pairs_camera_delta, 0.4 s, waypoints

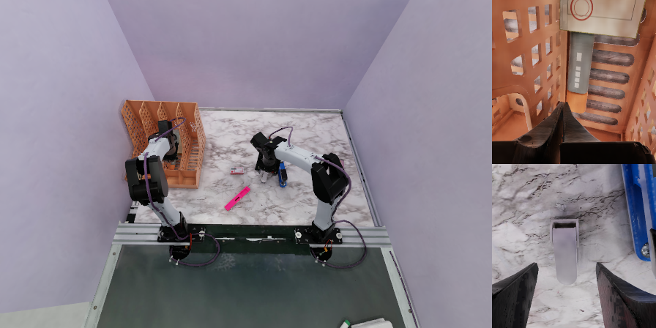R 99 41 998, 5 26 96, 96 24 -11, 55. L -385 -20 1023, -27 15 95, 96 12 25, 0. Camera 939, 2 -50 -86

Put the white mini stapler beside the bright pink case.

R: position x=-3 y=+11 z=+26 rotation rx=-0.6 ry=+0.4 rz=-0.1 grip=-1 | L: position x=-1 y=+14 z=+14 rotation rx=-1.4 ry=-0.6 rz=+0.3
